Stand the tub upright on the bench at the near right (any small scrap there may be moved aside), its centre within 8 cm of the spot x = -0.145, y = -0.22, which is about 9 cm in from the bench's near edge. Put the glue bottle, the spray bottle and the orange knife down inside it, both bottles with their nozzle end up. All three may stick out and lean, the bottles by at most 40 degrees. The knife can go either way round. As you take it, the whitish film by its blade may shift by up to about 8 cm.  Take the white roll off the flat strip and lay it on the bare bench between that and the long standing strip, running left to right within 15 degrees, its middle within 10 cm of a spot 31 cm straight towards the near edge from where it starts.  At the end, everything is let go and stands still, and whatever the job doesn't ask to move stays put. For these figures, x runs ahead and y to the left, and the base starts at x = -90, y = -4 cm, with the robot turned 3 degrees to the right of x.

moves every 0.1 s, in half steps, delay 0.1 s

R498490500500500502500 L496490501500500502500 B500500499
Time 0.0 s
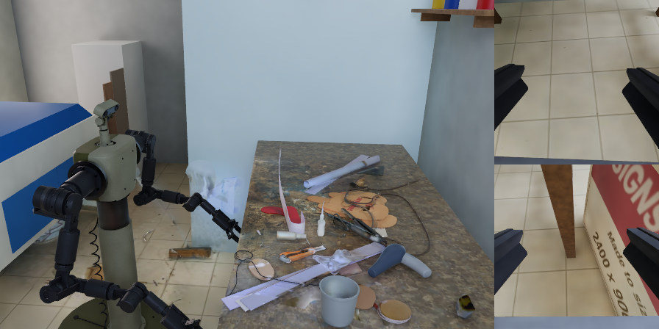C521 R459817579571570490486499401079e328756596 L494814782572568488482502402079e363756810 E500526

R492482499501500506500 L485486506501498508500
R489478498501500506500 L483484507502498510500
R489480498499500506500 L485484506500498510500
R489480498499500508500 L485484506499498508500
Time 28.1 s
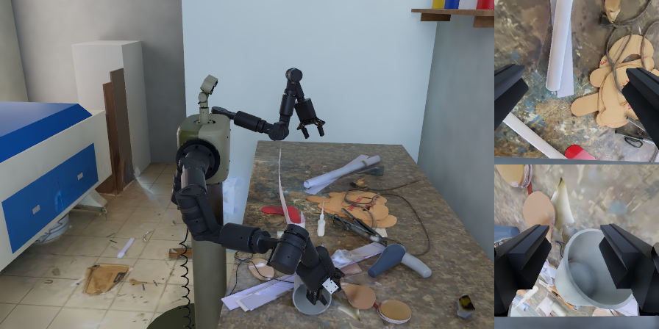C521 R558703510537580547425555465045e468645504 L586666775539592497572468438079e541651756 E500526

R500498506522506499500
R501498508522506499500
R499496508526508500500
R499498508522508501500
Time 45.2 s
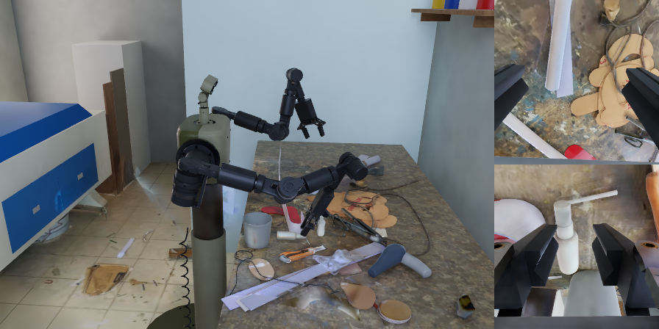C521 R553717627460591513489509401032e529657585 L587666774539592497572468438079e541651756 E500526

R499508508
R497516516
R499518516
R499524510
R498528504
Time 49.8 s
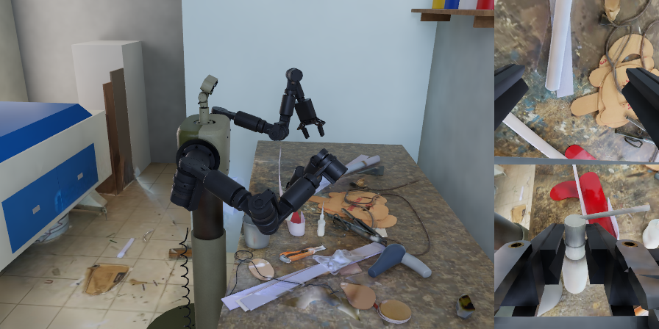C521 R539679634485568572597523499017e510657532 L586666774539592497572468438079e541651756 E500526

R392450497528462476490e444490442
R398454497527466480490e448490449
R404458498523472484490e451490457
R420466499519478489490e460490467
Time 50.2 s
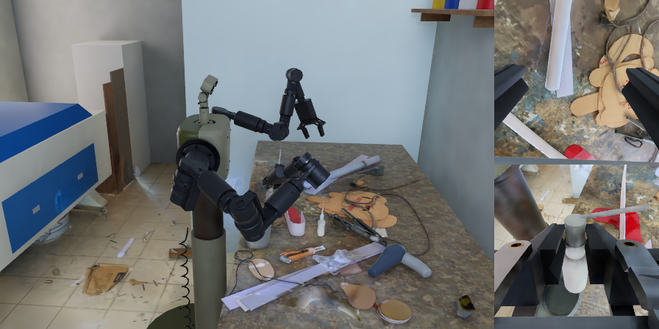C521 R516669634475556579596504528017e499655521 L586666774539592497572468438079e541651756 E500526

R432472499517482491490e466492474
R452478497512488495490e473496482
R474488498506494498490e485496489
R492496501e494500496
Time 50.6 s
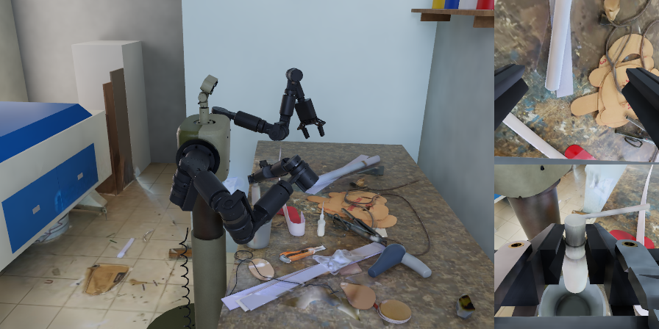C521 R505664633469550581593497537017e494654516 L587666774539592497572468438079e541651755 E500526

hold
hold
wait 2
R500512500
R500524500
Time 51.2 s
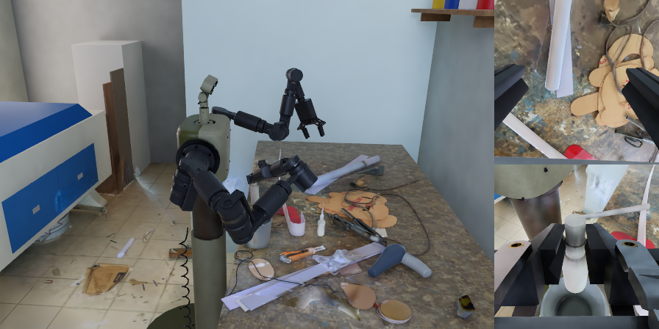C521 R505665634469550581593496537017e493655516 L587666774539592497572468438079e541651755 E500526

R500528498
R500528498
R500528500
R500528500
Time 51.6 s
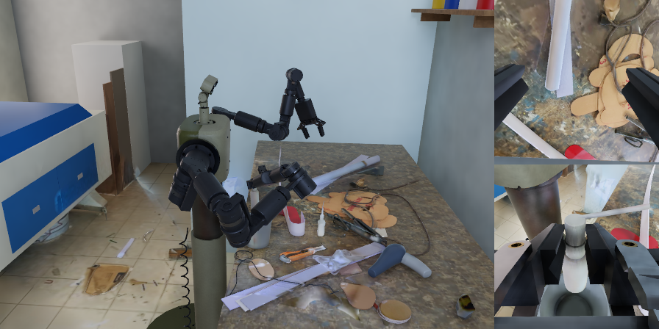C521 R505671633469550581593496537017e491657515 L587666774539592497572468438079e541651755 E500526

R500518500
R500516498e489494493
R500524498e487496493
R502528500
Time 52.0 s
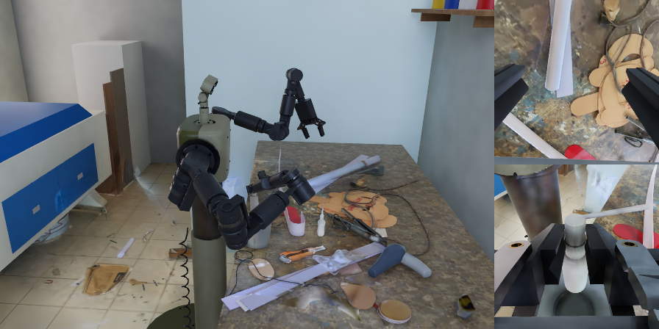C521 R505676633469550581593496538017e489658514 L587666774539592497572468438079e541651755 E500526

R500528500
R500528498
R500526500
R500516500
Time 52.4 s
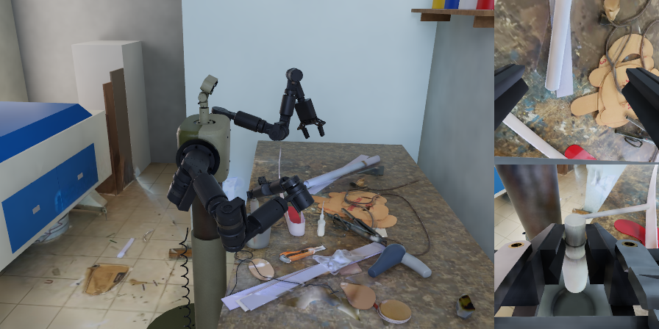C521 R505682633469550581593496537017e488659514 L586666774539592497572468438079e541651755 E500526

R500518500
R500526500
R500528498e490496495
R500528498e492494495
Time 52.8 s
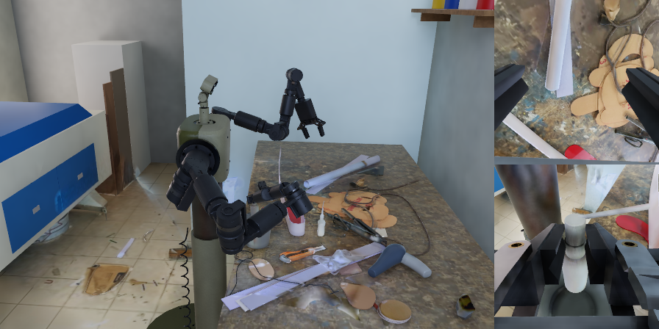C521 R505687633469550581592497538017e487661514 L586666774539592497572468438079e541651755 E500526

R502528500
R500528500
R500518500
R500518500
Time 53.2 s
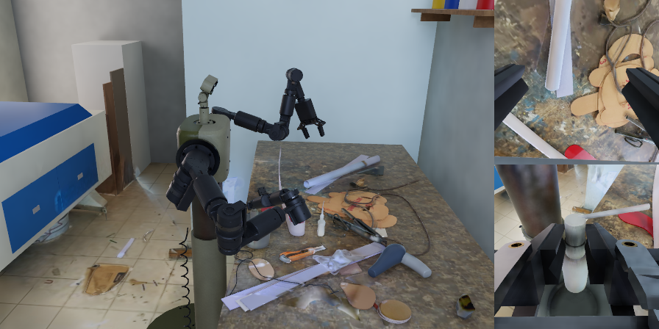C521 R505692633469550581593496538017e485661513 L586666774539592497572468438079e541651755 E500526

R500524498
R498528498
R500528500
R500528500
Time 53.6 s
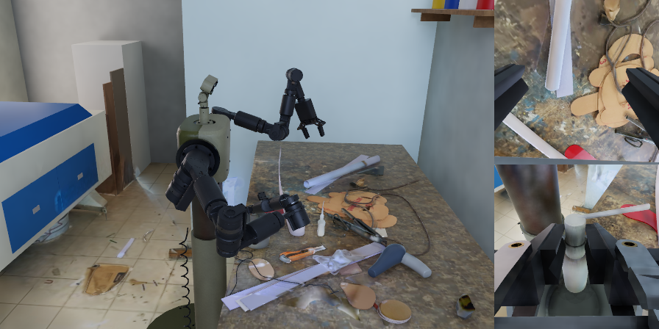C521 R505697633469550581593496538017e484663513 L586666774539592497572468438079e541651755 E500526

R500528500e496496498
R500518500e498492498
R498512498
R500512500
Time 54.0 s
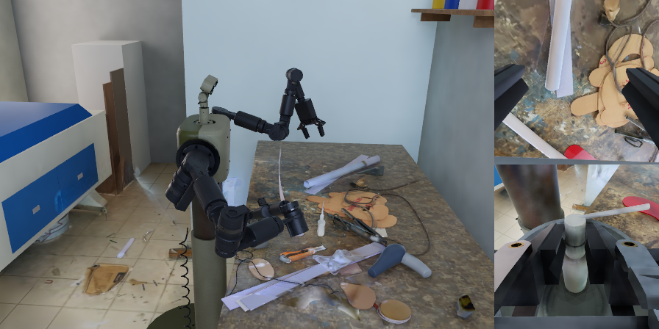C521 R505701633469550581593496537017e484663513 L586666774539592497572468438079e541651755 E500526

R500508500500500502514
R500502500500500502514
R500500500500500500512
hold
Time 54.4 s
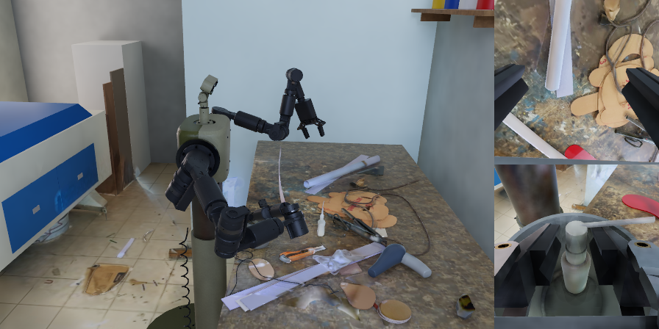C521 R506703633469550581593497537029e484663513 L586666774539592497572468438079e541651755 E500526

hold
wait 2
R503498490
R508496477
R510496473
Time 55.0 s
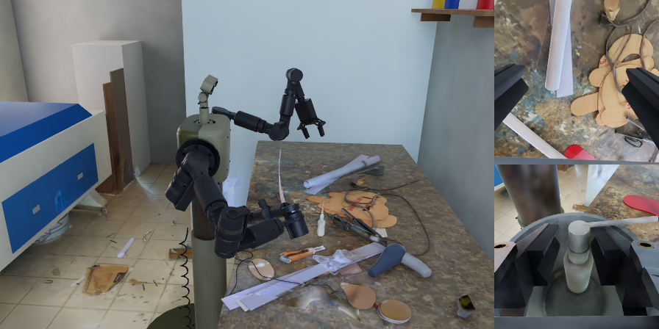C521 R506702631469549581593497538029e483663512 L586666774539592497572468438079e541651755 E500526

R510498473
R509498479
R507490481
R507484480
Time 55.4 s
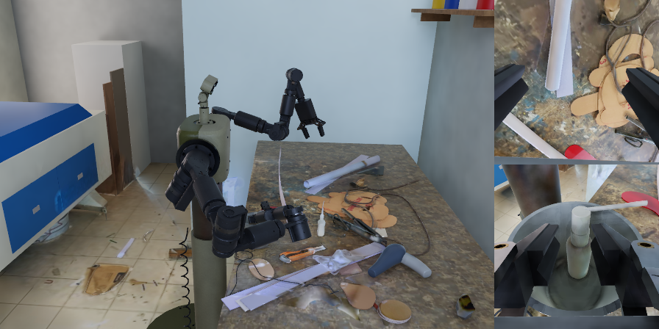C521 R508701626469549581593497538029e482662511 L586666774539592497572468438079e541651755 E500526

R509482479
R509482479
R507486483e496482494
R503482490500500500535e498480494
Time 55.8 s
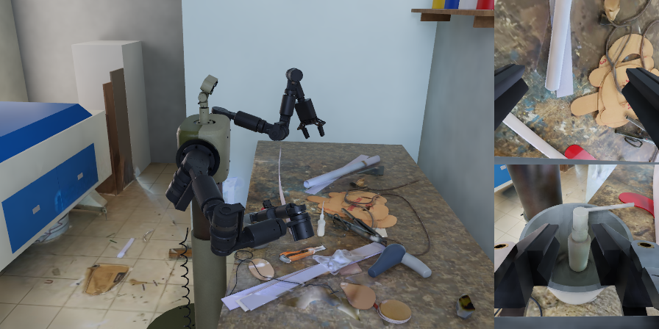C521 R510698622468549581593497538029e481660511 L586666774539592497572468438079e541651755 E500526

R502474494500500500535
R502472496500500500525
R502472496500500500506
R502470496
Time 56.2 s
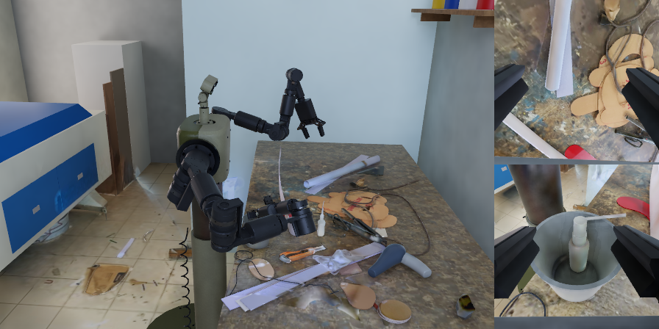C521 R510692621469549581593497538064e481657510 L586666774539592497572468438079e541651755 E500526

R502472496
R502480496
R502490498
hold
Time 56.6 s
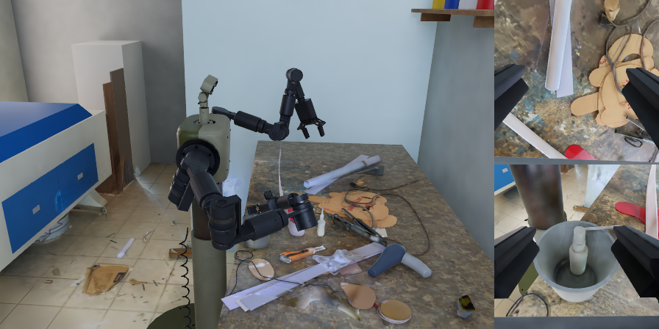C521 R510688620469549581593497538064e481655510 L586666774539592497572468438079e541651755 E500526

hold
hold
R510502501498502498500e504500502
R540512505494504496500e525502512
R577524511490506497500e554504528
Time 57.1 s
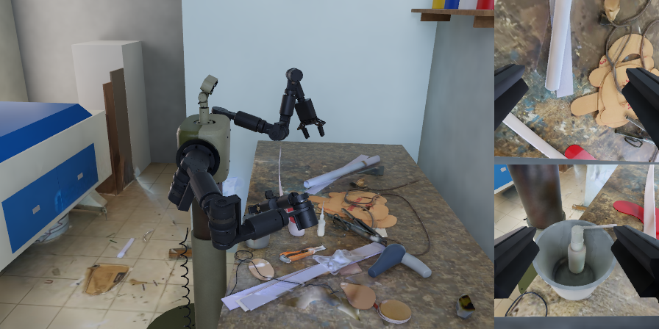C521 R514689620471552581593497535064e485655512 L587666774539592497572468438079e541651755 E500526

R608530519486508495500e575502543
R630534525479512493500e590496560
R640534530476514494500e597490573
R641532534472514494500e598478587
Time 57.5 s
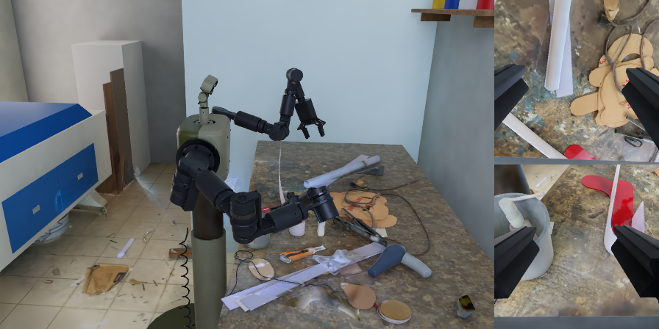C521 R541696624481564575596498527064e501654523 L587666774539592497572468438079e541651755 E500526

R635526539470514494500e593468596
R621518536472514494500e581462599
R603512533472514496500e565460594
R580508527474512498500e550462585
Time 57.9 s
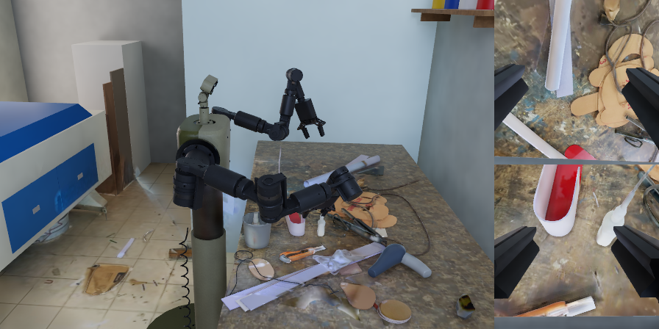C521 R568701631491579560599500515064e517648541 L587666774539592497572468438079e541651756 E500526

R558502520482510497500e532468564
R533500512490506497500e516482535
R512500505e507494514
hold
